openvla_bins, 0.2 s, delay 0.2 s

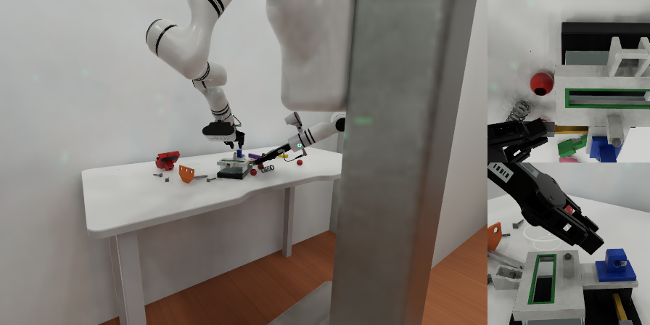R 57 -6 975, -84 41 35, 28 -22 93, 12. L -29 -65 952, 21 51 84, -96 -3 27, 26. Camera 273, 0 -97 -24

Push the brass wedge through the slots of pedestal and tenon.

127 129 128 128 128 128 0 128 128 128 128 128 128 107
